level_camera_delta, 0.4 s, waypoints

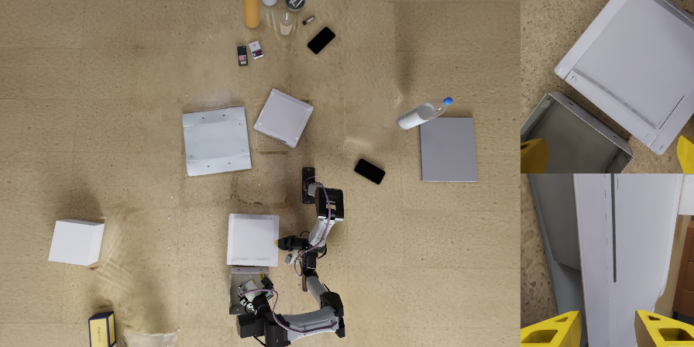R 90 1143 -252, -86 51 -2, -51 -86 1, 31. L -31 947 -373, -30 87 39, 80 0 60, 79. Camera 1237, 0 100 8, 100 0 0

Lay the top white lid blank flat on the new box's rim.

R540463509504501491505 L500500500500500500501
